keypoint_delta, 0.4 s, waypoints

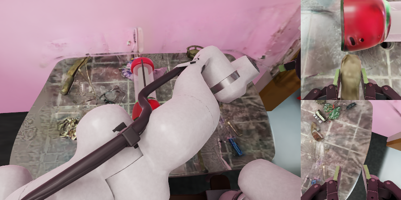R 522 547 481, -18 91 38, 90 0 43, 45. L 135 735 379, -57 82 -8, -12 1 99, 41. Camera 855, 1 86 51, 100 -1 0

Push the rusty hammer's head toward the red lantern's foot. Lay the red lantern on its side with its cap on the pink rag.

R500500500504500502496500498 L504562507504499466493501546
